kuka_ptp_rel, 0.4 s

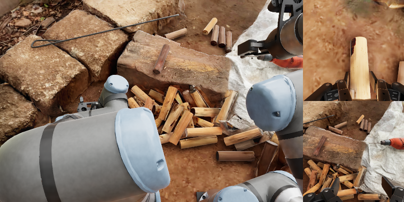R joints -73 -54 -111 -78 82 16, 377 -271 422, 47 0 -88, -1 -100 -1, 87. L joints -77 -93 -144 -40 116 -94, 301 261 20, -20 40 -89, 96 27 -9, 46. Camera -35 36 903, 48 -1 -88, -1 -100 1

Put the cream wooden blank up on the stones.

L: PTP_REL {A1 0.04, A2 3.70, A3 1.30, A4 -5.03, A5 -0.03, A6 0.04}
L: GRIP(0.4)
